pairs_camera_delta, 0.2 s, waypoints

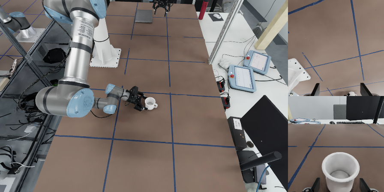R 27 60 1138, 86 34 39, -6 82 -57, 88. L 138 -701 1321, -19 88 44, 93 30 -20, 88. Camera 994, 1 -58 -82

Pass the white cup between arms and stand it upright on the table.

R: position x=-52 y=-25 z=-33 rotation rx=-0.1 ry=+0.1 rz=-0.1 grip=+1
